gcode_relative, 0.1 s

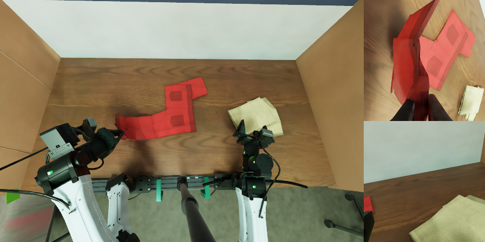R 234 -303 197, 96 -25 -10, -26 -96 -12, 99. L 201 244 240, 58 -34 -74, 49 -59 65, 12. Camera 65 30 785, 32 -4 -95, -3 -100 4

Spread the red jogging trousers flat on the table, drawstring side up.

T2 G91 G1 X-1.1 Y5.3 Z-8.0 A0.9 B0.1 C-0.8 S0.0
